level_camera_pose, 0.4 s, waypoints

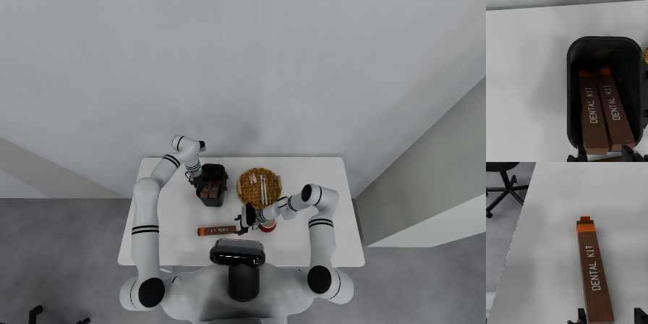R -52 1199 313, -62 79 -2, -3 0 100, 57. L -211 1023 450, 0 100 -5, 100 0 -10, 46. Camera 1269, -2 87 49, 100 2 0
R487800328438579498497500600057 L447756363500600495600500490046

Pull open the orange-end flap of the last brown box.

R477812327438578496493500600057
